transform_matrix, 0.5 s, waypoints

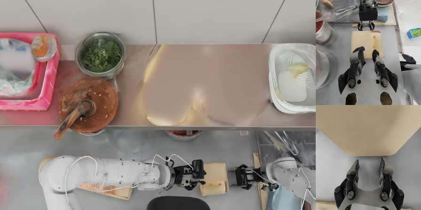R 319 -267 26, -6 79 -61, 100 8 0, 59. L 299 -120 168, 5 -85 -53, -100 -6 0, 21. Camera 144 0 1324, 38 5 -92, 3 -100 -5
right matrix: -0.050 0.997 -0.062 0.319 0.606 0.080 0.791 -0.267 0.794 0.002 -0.608 0.026; gripper: 0.059
left matrix: 0.033 -0.998 0.045 0.299 -0.527 -0.056 -0.848 -0.120 0.849 0.004 -0.528 0.168; gripper: 0.021

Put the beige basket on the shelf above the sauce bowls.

right matrix: -0.059 0.997 -0.058 0.319 0.699 0.083 0.711 -0.291 0.713 0.002 -0.701 0.044; gripper: 0.058
left matrix: 0.033 -0.998 0.048 0.293 -0.524 -0.058 -0.850 -0.100 0.851 0.003 -0.525 0.166; gripper: 0.020
